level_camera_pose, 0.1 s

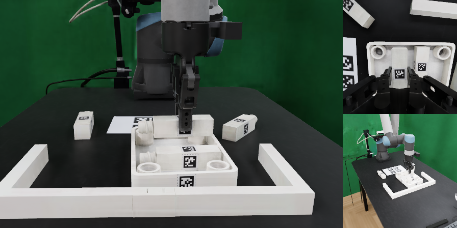R 23 158 543, 1 100 0, 12 0 -99, 28. Camera 232, 0 27 96, 100 -1 0
R506540386501600500512500401028

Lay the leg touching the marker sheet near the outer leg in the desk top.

R506541386501600501512501401000
